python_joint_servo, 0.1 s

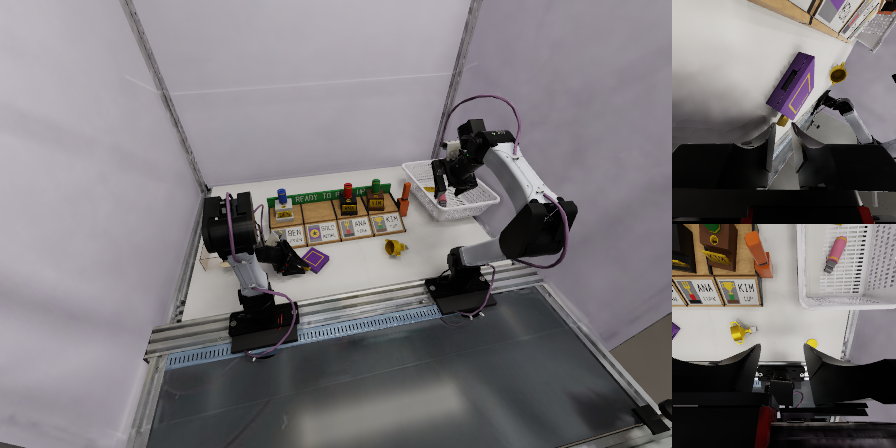R joints -5 57 68 -68 -3 -4, 210 -318 229, 56 0 -83, 1 -100 0, 70. L joints 4 81 20 -16 53 -18, 161 175 28, 18 -78 -60, 19 -57 80, 25. Camera -432 176 756, 72 -14 -68, -19 -98 0
right.servo_j([-0.088, 0.991, 1.189, -1.179, -0.050, -0.078])
right.gripper.move(0.070)
left.servo_j([0.064, 1.412, 0.344, -0.288, 0.924, -0.322])
left.gripper.move(0.025)

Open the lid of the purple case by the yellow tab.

left.servo_j([0.016, 1.319, 0.395, -0.391, 0.817, -0.450])
left.gripper.move(0.024)
